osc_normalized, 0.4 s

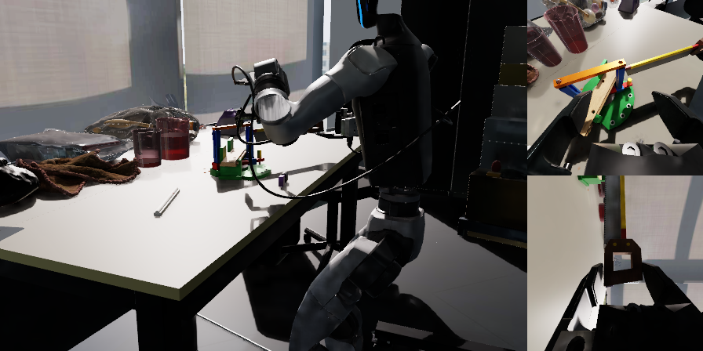R 237 -235 99, 96 28 -3, 3 0 100, 52. L 300 24 127, 56 -59 -58, -72 -69 0, 81. Camera -254 1065 312, 44 -86 -26, -89 -46 0

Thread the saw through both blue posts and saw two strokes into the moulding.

[0.007, 0.007, -0.012, 0.005, 0.010, -0.011, 0.71, 0.000, 0.000, 0.000, 0.000, 0.000, 0.000, -0.98]
